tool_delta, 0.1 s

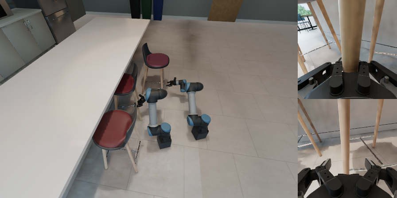R 293 1474 1798, -91 35 24, 29 9 95, 84. L -176 1445 1284, -69 28 -67, -65 16 74, 15. Camera 1746, 0 71 70, 100 0 0

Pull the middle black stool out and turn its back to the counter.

R500500500500500500501 L497498486499500500499
